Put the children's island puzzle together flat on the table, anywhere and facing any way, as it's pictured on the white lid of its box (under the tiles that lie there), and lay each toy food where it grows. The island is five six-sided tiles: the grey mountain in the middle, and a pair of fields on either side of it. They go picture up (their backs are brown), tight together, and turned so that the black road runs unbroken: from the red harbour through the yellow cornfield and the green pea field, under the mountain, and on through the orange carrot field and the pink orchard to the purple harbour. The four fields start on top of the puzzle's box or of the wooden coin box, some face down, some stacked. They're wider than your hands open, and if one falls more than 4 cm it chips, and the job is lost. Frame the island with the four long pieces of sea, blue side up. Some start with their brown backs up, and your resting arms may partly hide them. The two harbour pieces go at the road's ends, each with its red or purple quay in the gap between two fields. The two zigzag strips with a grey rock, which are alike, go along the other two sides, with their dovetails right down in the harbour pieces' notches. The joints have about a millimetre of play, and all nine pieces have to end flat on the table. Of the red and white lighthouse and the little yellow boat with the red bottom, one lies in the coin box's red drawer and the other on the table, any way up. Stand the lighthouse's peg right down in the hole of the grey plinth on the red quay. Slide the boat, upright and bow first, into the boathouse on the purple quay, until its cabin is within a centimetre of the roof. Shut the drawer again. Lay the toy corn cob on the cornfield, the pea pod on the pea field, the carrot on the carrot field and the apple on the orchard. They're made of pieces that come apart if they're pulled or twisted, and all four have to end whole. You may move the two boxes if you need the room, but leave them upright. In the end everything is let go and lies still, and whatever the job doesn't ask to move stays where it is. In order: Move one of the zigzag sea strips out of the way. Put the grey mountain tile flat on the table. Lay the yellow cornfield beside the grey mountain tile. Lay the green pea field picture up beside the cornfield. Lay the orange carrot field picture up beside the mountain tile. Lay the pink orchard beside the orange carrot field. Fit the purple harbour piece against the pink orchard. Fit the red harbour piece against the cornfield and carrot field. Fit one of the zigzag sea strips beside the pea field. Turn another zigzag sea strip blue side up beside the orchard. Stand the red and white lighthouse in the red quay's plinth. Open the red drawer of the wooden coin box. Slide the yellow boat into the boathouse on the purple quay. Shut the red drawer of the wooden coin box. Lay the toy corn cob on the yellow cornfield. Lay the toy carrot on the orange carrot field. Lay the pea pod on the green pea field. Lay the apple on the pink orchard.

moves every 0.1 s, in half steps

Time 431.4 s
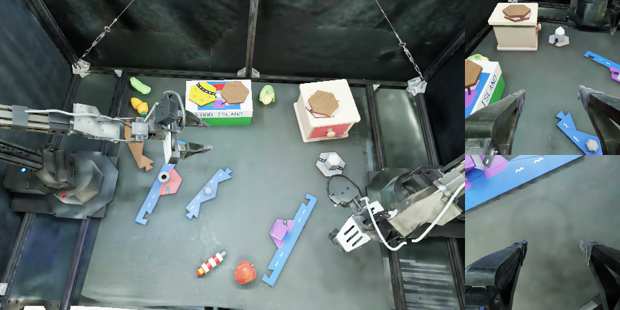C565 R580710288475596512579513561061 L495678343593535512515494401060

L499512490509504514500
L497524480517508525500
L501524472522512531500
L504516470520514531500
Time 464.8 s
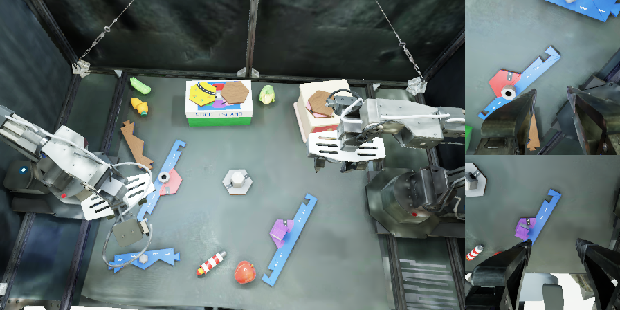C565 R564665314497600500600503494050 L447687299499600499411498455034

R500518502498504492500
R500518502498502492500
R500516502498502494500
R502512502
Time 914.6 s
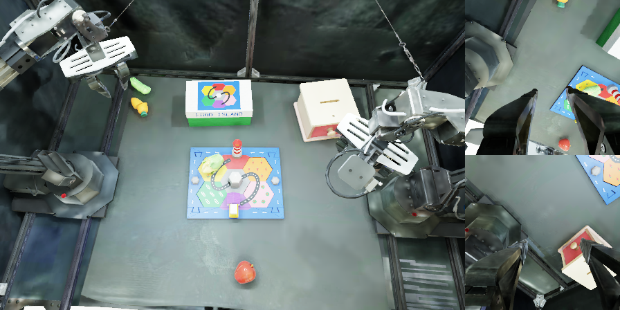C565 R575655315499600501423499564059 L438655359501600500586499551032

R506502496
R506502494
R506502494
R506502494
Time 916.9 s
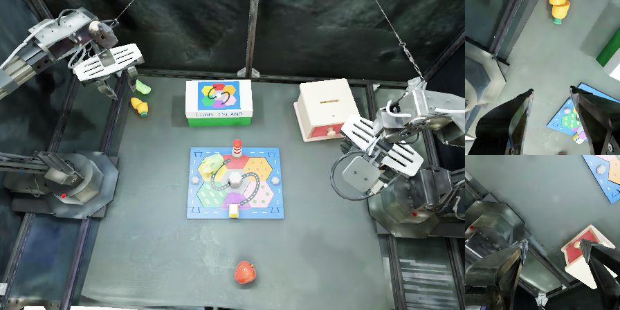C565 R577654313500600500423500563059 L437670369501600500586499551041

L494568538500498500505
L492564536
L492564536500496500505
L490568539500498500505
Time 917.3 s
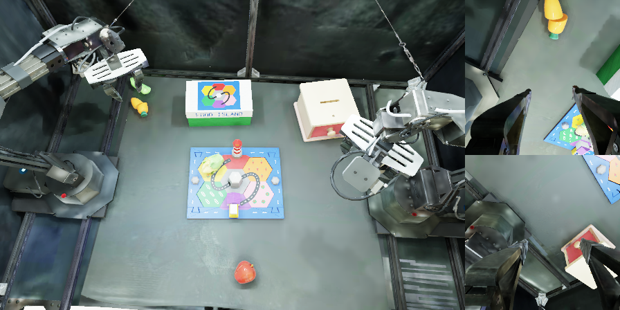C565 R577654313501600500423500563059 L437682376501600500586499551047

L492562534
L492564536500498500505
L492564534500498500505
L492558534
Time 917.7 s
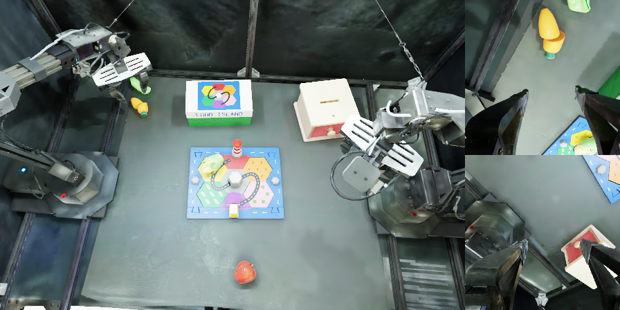C565 R577654313501600500423500563059 L436693382501600500586499552053

L493538520
L495530516500498500505
L495528516500498500505
L495530516
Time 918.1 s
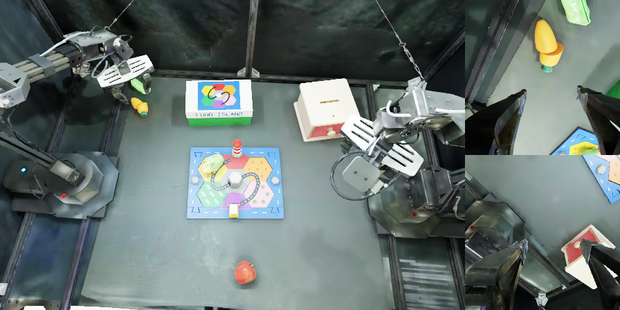C565 R577654313501600500423500563059 L436698386501600500585499552057

L495524514
L495520510
L494516508
L494516508
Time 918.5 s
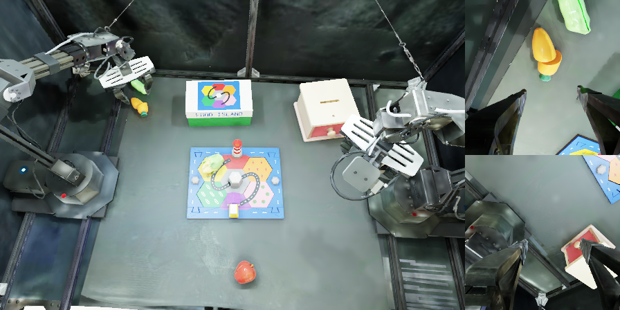C565 R577654313501600500423500563059 L435702388501600500585499552057

L494516508
L494514506
L494510504
L496506502
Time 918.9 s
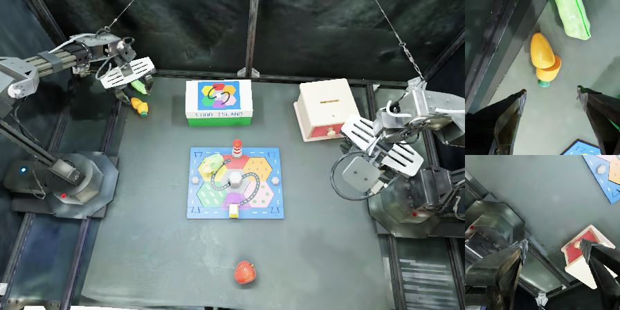C565 R577654313501600500423500563059 L435704389501600500585499552057

L496502500
hold
hold
hold
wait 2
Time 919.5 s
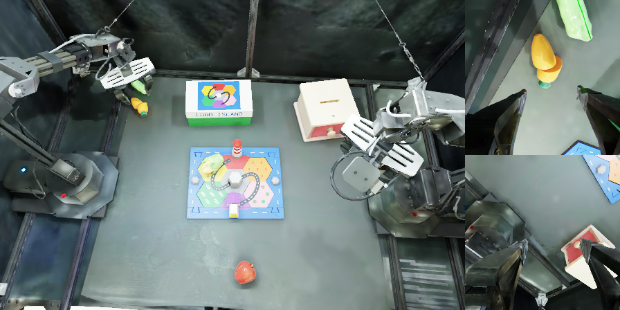C565 R577654313501600500423500563059 L435705389501600500585499553057

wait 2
L500520500
L500540498
L500546498
L500544496
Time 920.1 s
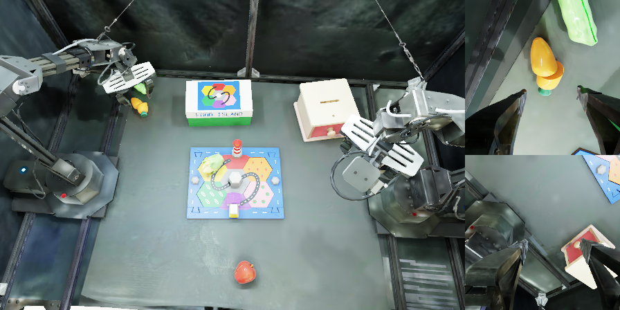C565 R577654313501600500423500563059 L435710389502600501585498553057

L500538496500498500500
L500534496
L500530498
L500526496
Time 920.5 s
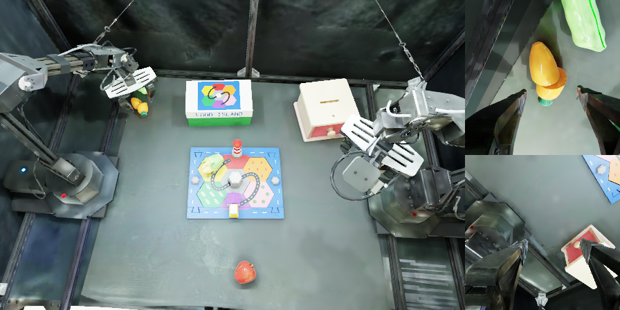C565 R577654313501600500423500563059 L435715389502600501585498553057

L500522496
L500520496
L500518498
L500520496
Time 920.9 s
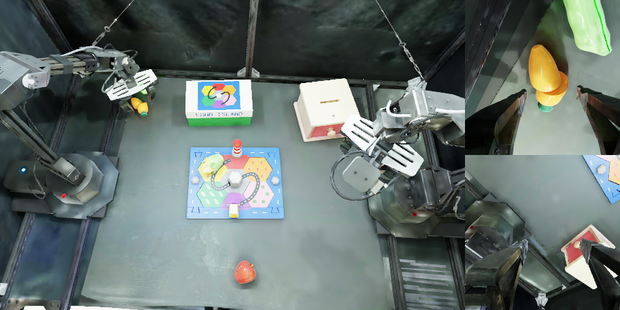C565 R577654313501600500423500563059 L434718389502600501585498553057

L500516496
L500510496
L500506496
L500506496
L500506496
L500506496
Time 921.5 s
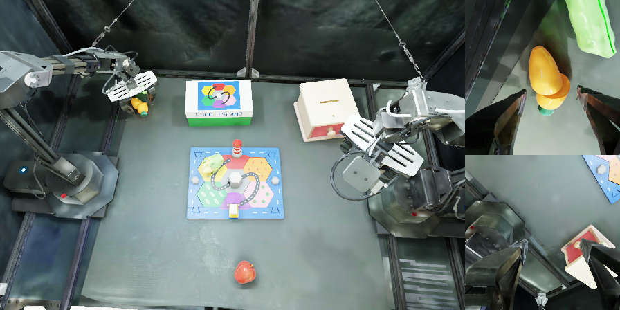C565 R577654313501600500423500563059 L434719389502600501585498553057

hold
hold
L502500498500500500495
L502500500500500500495
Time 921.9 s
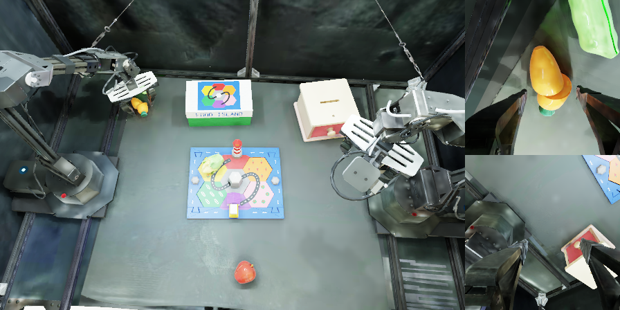C565 R577654313501600500423500563059 L434719388502600501585498553055

L502500500500500500494
L500500502500500500494
L500500502500500500494
L500498502500500500494
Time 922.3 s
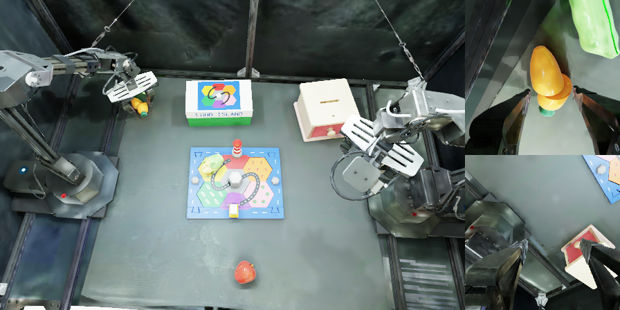C565 R577654313501600500422500563059 L434719388501600501584498553047

L502498500500500500494
L502498500500500500494
L500498502500500500494
L500498502500500500494
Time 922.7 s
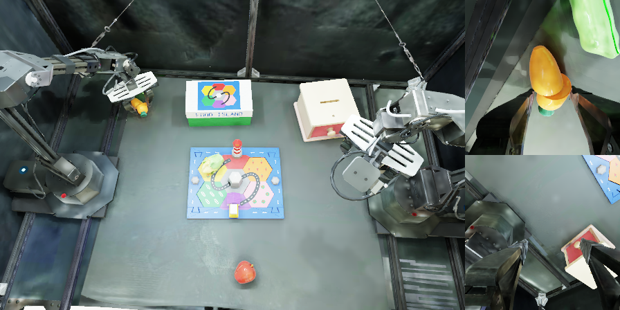C565 R577654313501600500422500563059 L434719388501600500584499554039

L502498502500500500494
L502498502502500500494
L502498504502500500495
L502498502500500500495
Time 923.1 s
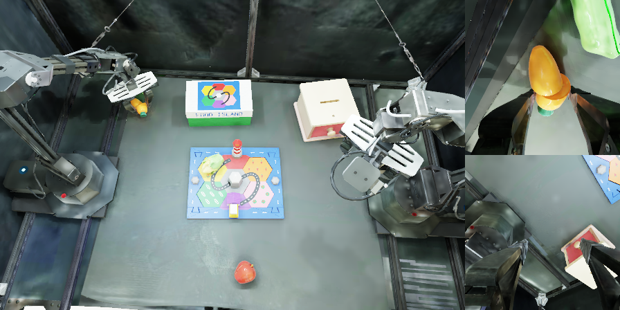C565 R577654313501600500423500563059 L434719388501600500584499554037

L502498502500502500507
hold
hold
hold
R500500492500494500500
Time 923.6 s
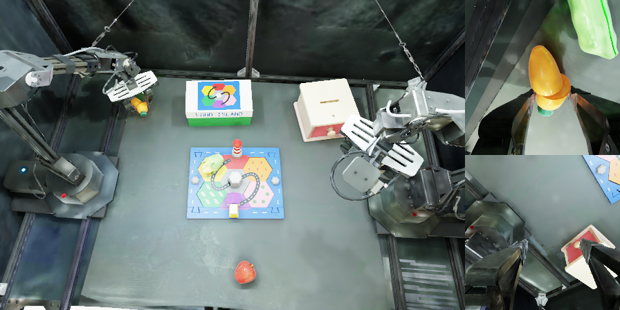C565 R577654313501600500422500563059 L434719389501600501584499554037

R500500466500482500500
R503500434498468500500
R505500410498456500500
R515500403498452500500
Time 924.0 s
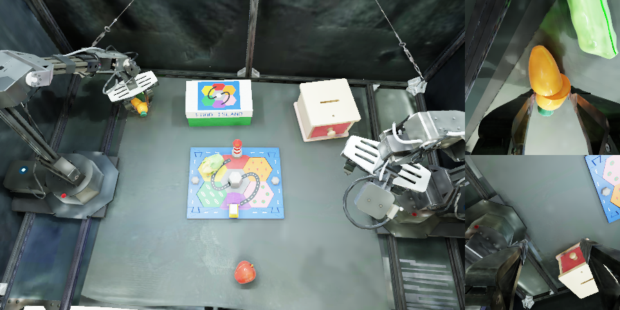C565 R577654302501600500411501546059 L434719389501600500584499553037

R519500413500458500500
R517500439500470500500
R511500471500486500500
R504500494
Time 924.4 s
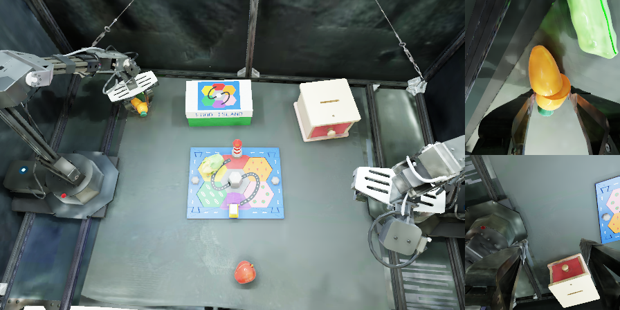C565 R580654292501600500404501529059 L434719389501600500585499553037

hold
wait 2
L500476500
L500450500
L500416502502514500500
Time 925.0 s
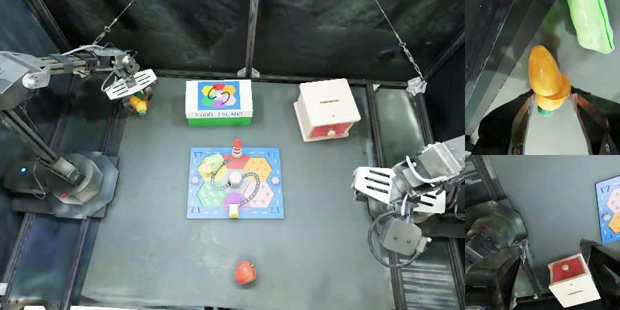C565 R580654292501600500404501529059 L434715388501600499585500552037

L502390502504528498500
L502376502504538498500
L500372500502542498500
L502372498502542500500
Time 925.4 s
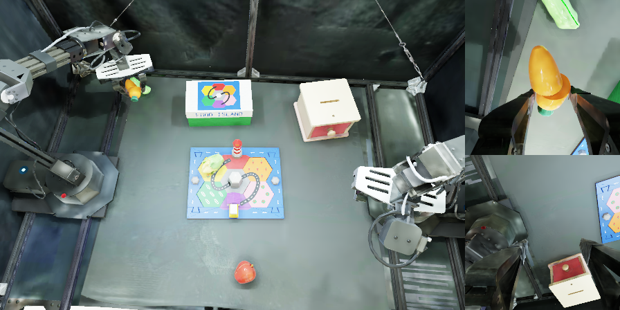C565 R580654292501600500404501529059 L434695388501600499595499530037

L504370494502542500500
L513372483502542500500
L517376473502542500500
L534392452502542498500
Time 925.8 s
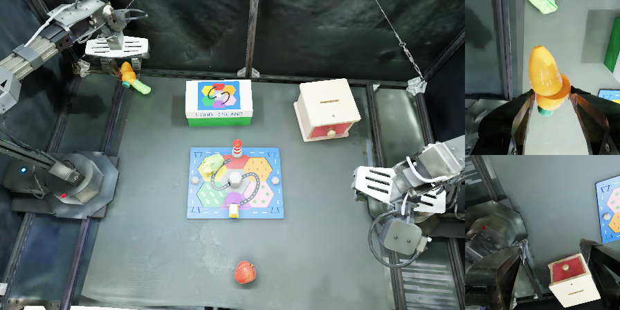C565 R580654292501600500404501530059 L437674385500600499600500504037

L545408434502542498500
L550440427502538498500
L548466427502534498500
L547480433502530498500
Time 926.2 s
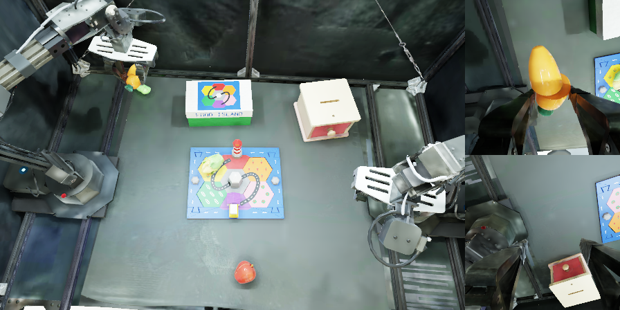C565 R580654292501600500405501530059 L445664373501600499598499480037

L549488435502528498500
L553494437502528498500
L553498439500528500500
L559498445500528500500
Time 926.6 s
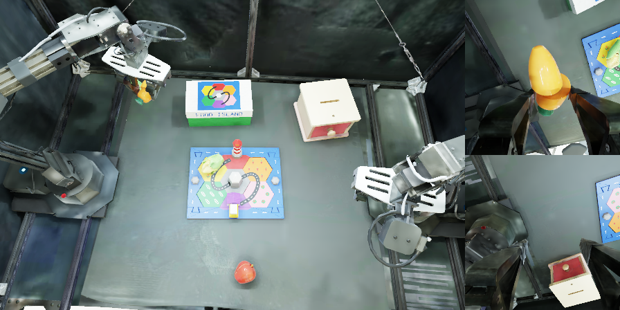C565 R580654292501600500405501530059 L454663362501600499592499462037

L563498451500528500500
L568500454500526500500
L572500460500526498500
L574500464500528498500
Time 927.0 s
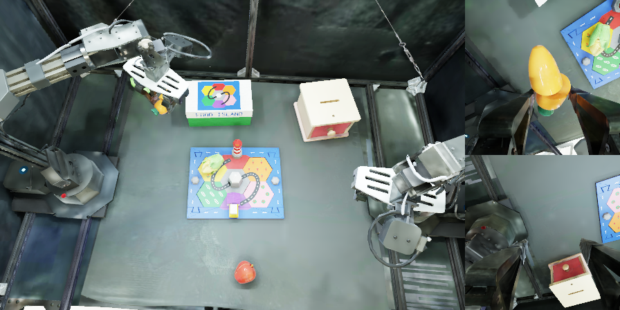C565 R580654292501600500405501530059 L466663354501600499584499446037

L574500466500528498500
L579500470500528500500
L581498472500528500500
L579498474500528498500
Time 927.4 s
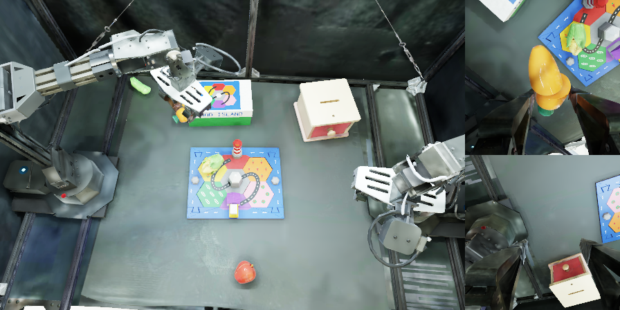C565 R580654292501600500405501530059 L480663348500600499573499432037

L579498476500528498500
L581498478502530498500
L579496480500528498500
L579500482500528498500
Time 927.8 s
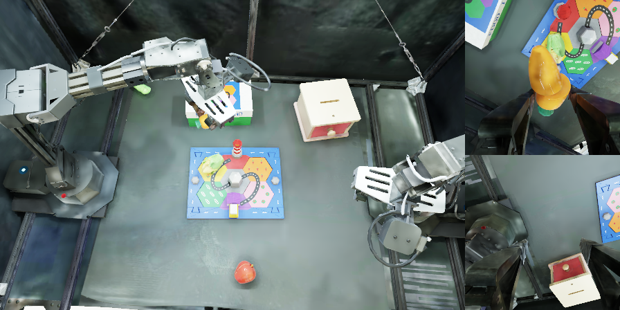C565 R580654292501600500405501530059 L494664344500600499559499420037

L581504482500528498500
L579506482500528498500
L577512480500528498500
L575520482500530498500
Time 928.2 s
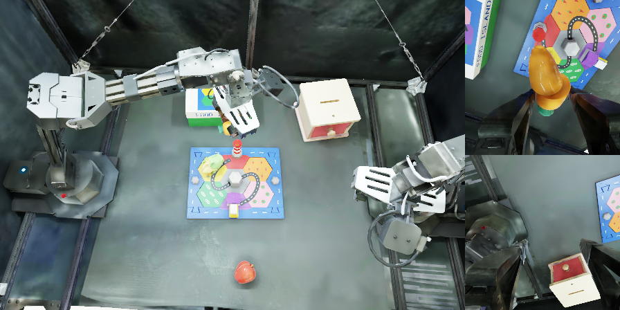C565 R580654292501600500405501530059 L508667341499600499544499410037

L571522482500528498500
L559536487500528498500
L551550487500528496500
L548552489500528496500
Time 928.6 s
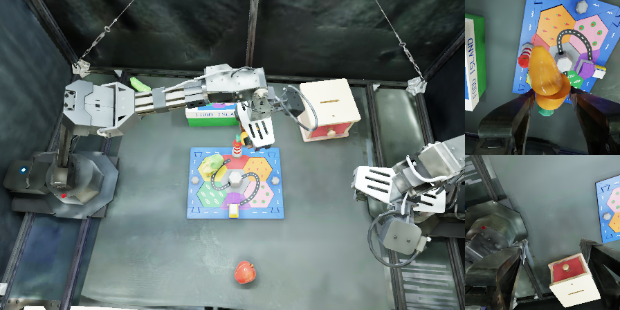C565 R580654292501600500405501530059 L518676339498600499526499404037

L536558492500528496500
L526564495500528496500
L516568497500526496500
L508574500500526498500
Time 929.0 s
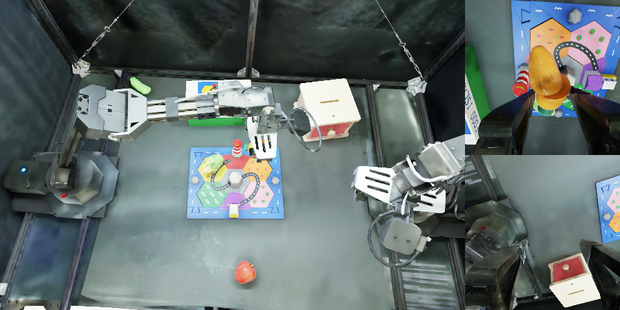C565 R580654292501600500405501530059 L523688338500600499508499400037

L502576500500528498500
L500576500500528498500
L500574500500526498500
L498566500500524498500
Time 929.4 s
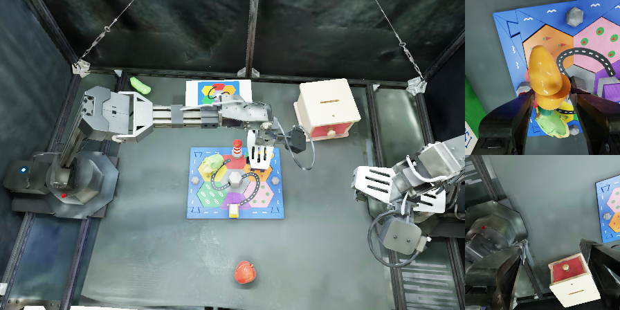C565 R580654292501600500405501530059 L524702338500600499490499400037

L498558500500522500500
L498546500500518498500
L498526502500510498500
L498520500
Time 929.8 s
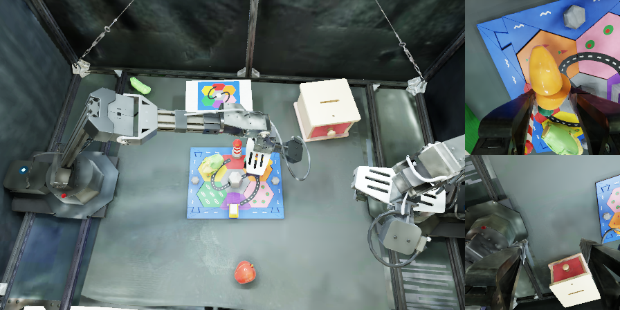C565 R580654292501600500405501530059 L524711338500600499481499402037

L498518500
L498518500
L498514500
L498512500
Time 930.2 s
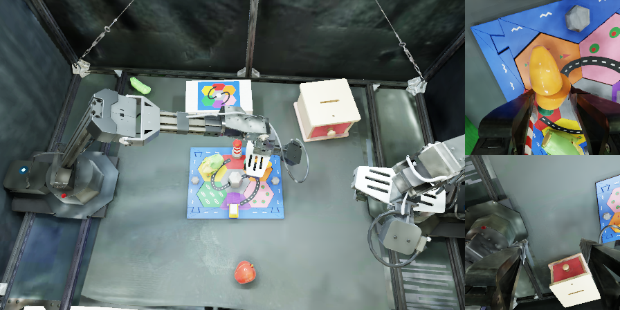C565 R580654292501600500405501530059 L524714338500600499481499402037

L498510500
L498508500
L496506500
L496502500
